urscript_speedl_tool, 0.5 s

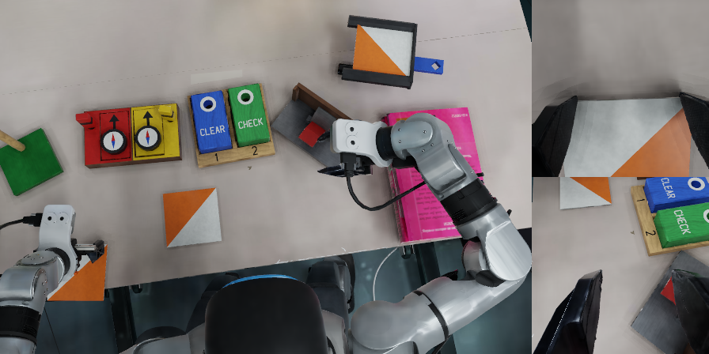R 93 779 215, -76 65 3, 2 -3 100, 47. L -334 909 87, 1 93 36, 100 0 -2, 73. Camera 921, 0 97 23, 100 0 0

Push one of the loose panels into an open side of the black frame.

speedl(in_tool([0.000, 0.000, 0.000, 0.00, 0.00, 0.00]), a=5) # right
rq_move(108) # right
speedl(in_tool([-0.029, 0.004, -0.007, -0.02, -0.02, 0.07]), a=5) # left
rq_move(29) # left
